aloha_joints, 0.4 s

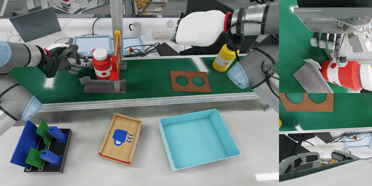R joints 72 -58 93 -21 -235 25, 717 -217 402, 48 -11 -87, 8 99 -8, 21, tips -26 100 205, -24 140 209, -33 93 138, -54 91 136, -77 93 132. L joints -57 -120 -91 -136 252 -159, 721 192 263, -6 -92 -38, 86 15 -49, 0, tips 4 120 188, 7 136 190, 21 107 130, 41 110 127, 63 116 119. Camera 182 11 825, 56 -6 -83, -4 -100 5
[-0.993, -2.102, -1.591, -2.377, 4.397, -2.770, 0.00, 0.004, 0.120, 0.188, 0.007, 0.136, 0.190, 0.021, 0.107, 0.130, 0.041, 0.110, 0.127, 0.063, 0.116, 0.119, 1.257, -1.004, 1.620, -0.366, -4.101, 0.430, 0.20, -0.026, 0.100, 0.205, -0.024, 0.140, 0.209, -0.033, 0.093, 0.138, -0.054, 0.091, 0.136, -0.077, 0.093, 0.132]

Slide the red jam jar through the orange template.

[-0.966, -2.122, -1.584, -2.369, 4.425, -2.777, 0.00, 0.004, 0.120, 0.188, 0.007, 0.135, 0.190, 0.021, 0.107, 0.130, 0.041, 0.110, 0.127, 0.063, 0.116, 0.119, 1.257, -1.004, 1.620, -0.366, -4.101, 0.430, 0.25, -0.026, 0.101, 0.205, -0.024, 0.139, 0.209, -0.033, 0.093, 0.138, -0.054, 0.091, 0.136, -0.077, 0.093, 0.132]
